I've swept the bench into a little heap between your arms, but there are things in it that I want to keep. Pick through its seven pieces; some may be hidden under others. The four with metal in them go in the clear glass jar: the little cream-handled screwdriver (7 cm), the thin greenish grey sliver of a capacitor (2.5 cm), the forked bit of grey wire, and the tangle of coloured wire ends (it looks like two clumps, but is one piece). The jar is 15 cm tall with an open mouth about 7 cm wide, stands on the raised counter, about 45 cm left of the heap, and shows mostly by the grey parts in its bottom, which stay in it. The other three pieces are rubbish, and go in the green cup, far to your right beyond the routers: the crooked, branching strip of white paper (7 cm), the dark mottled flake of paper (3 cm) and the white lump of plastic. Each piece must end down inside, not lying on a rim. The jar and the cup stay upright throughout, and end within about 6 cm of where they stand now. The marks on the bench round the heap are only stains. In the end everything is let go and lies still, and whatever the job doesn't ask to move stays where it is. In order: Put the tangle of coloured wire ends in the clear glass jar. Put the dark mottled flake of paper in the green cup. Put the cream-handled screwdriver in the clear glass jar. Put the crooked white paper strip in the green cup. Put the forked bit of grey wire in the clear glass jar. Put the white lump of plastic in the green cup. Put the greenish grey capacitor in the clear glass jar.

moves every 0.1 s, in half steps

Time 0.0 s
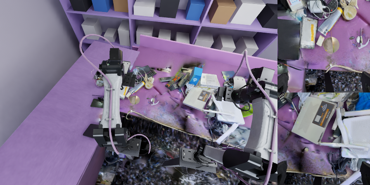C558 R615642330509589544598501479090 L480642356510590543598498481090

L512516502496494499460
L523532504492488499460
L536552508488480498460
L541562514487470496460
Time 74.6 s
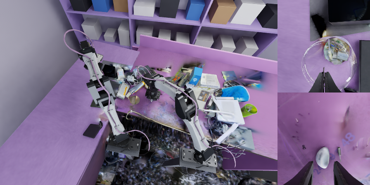C558 R526711363500600499597500475024 L423666399482592535594526480001

R497514505 L500498512
R498518502 L494512515
R500518502 L493526517
R500514500 L491540518
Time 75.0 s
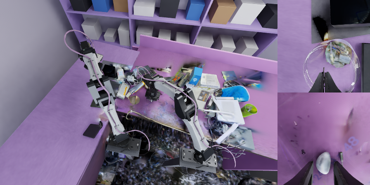C558 R526713363500600499597500475024 L422667400482591537594527480001

R498508502 L489546518
R498504502500500500475 L489540518
R500504502500500500475 L489530518
R502504500500500498485 L492516513
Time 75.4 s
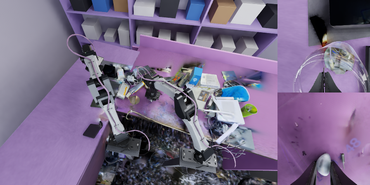C558 R525714364500600500597500475016 L421675403482592536594526480001

R502504500500500498485 L496506511
R502484500500500498485 L499500506502500502514
R502464500 L499498504500500502510
R502442500 L498498500500498500507
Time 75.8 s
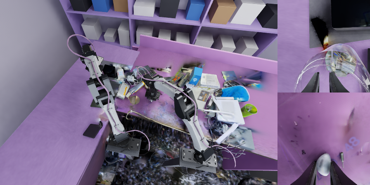C558 R525714363500600499597500475016 L421676403482591537594527480012

R500420502
R502422500 L502478498
R505432495 L505458495
R509454492 L507446491
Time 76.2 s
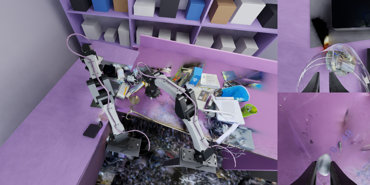C558 R525705364500600499597500475016 L420673404481591537594527481011

R507464493 L508446487
R504470497 L511458480
R502472500 L513462480
R501472504 L511462482
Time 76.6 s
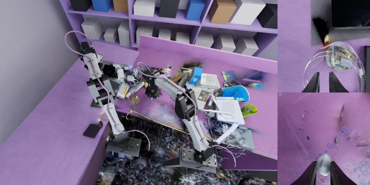C558 R525704363501600497597498475016 L421670402482592536595526480011

R501472504 L508462487
R501474504 L508460489
R500478502 L508456487
R500480502 L508450489
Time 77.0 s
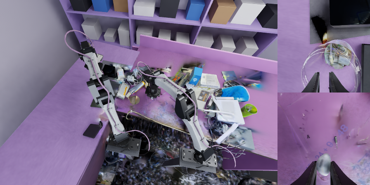C558 R526703363501600497597498475016 L422669401483592535595525480011

R501482504 L508448489
R499482504 L506452489505500503500
R499484504 L504458489
R498488502 L504462489
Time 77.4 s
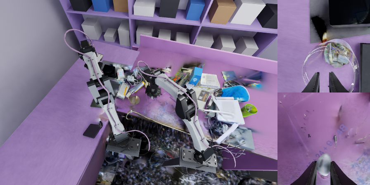C558 R526701364501600499597499474016 L422668401483592534595525480011

R498494502 L503460491505500505500
L503460493505500505500
L503460493505500505500
L503462493507500503500
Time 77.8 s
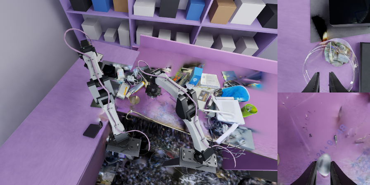C558 R525701364501600499597499474016 L423666401482592535595526480011

L503468493507500503500
L501478496
L500494498
R500504500 L500510500
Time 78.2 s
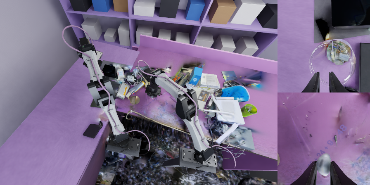C558 R525701364500600500597499474016 L423661400481591538594528481011

R500504500 L500512502
R502504498 L498512502
R502504498 L498512502
R502504498 L500512502
R502504498 L500512502
R502504498 L500512502
R502504498 L500512502
R502504498 L500512500
R521498494 L519510495495500497500
R541492491 L540508487493498497500
R561478490502500500490 L566504479491498495500
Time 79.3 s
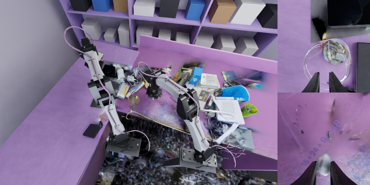C558 R529702361502600496597497474016 L426664400482592535594526480011

R573462500508500501490 L582492470491496495500
R578456508511498502490 L585470464495494497500
R578460506510496500490 L582458458498492498500
R577470502508494499490 L580464457498490498500
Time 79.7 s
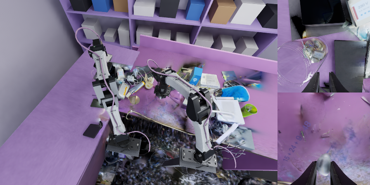C558 R542695359503600499596497472016 L441665397485594530595522478011

R579474497506494499490 L578478455495490497500
R579474497506494499490 L578492455493490495500
R581470499508494499490 L576498457493490495500
R581470499508494497490 L574502458493490497500
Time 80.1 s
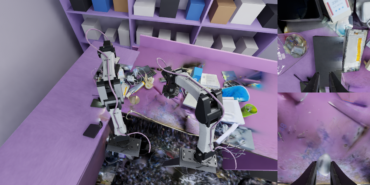C558 R555691357504600500596497472016 L455667392488596524596518478011

R581470497506494497490 L574504460495490497500
R581474497506492497490 L572506460496490499500
R582478495504492497490 L569508464498488498500
R584478490504492497490 L568508467500488498500
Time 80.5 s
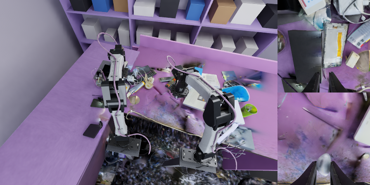C558 R568687356505600502596496471016 L468672386489598518597515479011

R584478492504492497490 L568510469499488496500
R584480490504492497490 L566508471499488496500
R584482490503492495490 L569508473501490496500
R583484488503492495490 L569510473501490496500
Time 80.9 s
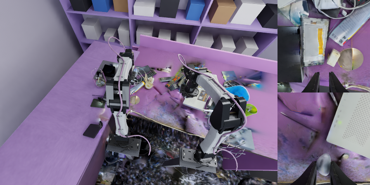C558 R582683354506600503596495471016 L481677382491599513597512480011

R584486490503492495490 L570512472499490496500
R584486490504492497490 L571510474499490496500
R586488490504492497490 L571514474499488496500
R586490490504492497490 L570520470497488494500
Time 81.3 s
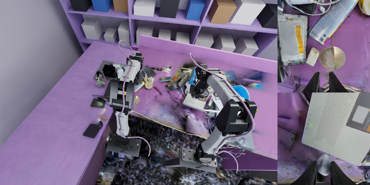C558 R596681352508600504595494470016 L493681378492599510598510481011

R584492490503490495490 L570524470495488495500
R584494492503490495490 L570526472495490493500
R584494492503490495490 L572532472493490493500
R584496492504490497490 L574540470491490493500
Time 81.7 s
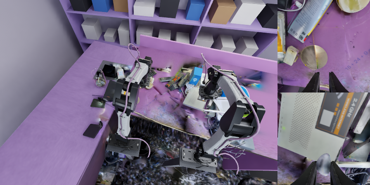C558 R610680349509599504595492471016 L505685374494599508598508483011

R584496492506490497490 L574542470489490494500
R584498492506490497490 L574542470489490494500
R584498494506490497490 L574540470489490496500
R584498494506490497490 L572540470489490496500
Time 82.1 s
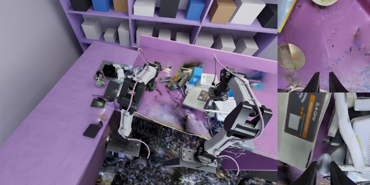C558 R624680346511599505595491471016 L518691369496600504599505485011

R585498496506490497490 L572540470489490494500
R585498500506490497490 L565544475491490493500
R586496506508490497490 L560548480491490495500
R589500510508490497490 L539546488495492497500
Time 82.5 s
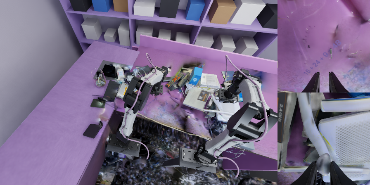C558 R637678343513599507595489471016 L529699366498600500599502487011

R588508508506490497490 L521544491496492499500
R588512508504492499490 L505526495498494498500
R588510508504492499490 L497514496
R590510508504492499490 L495508497
